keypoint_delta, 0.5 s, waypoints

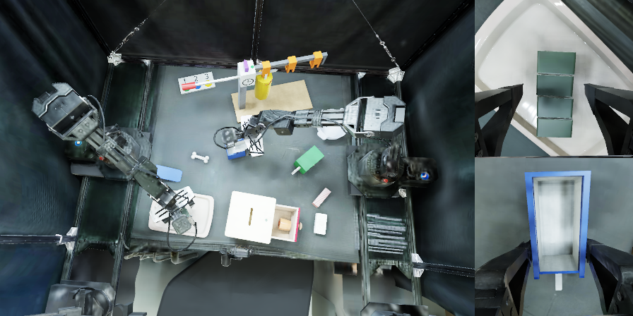R 33 1010 333, -25 97 -6, -25 0 97, 54. L -194 1012 89, 16 96 -22, -82 1 -57, 64. Camera 1054, 0 96 27, 100 0 0

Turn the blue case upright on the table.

R501505500490500540510500461 L499508501493501500501501504
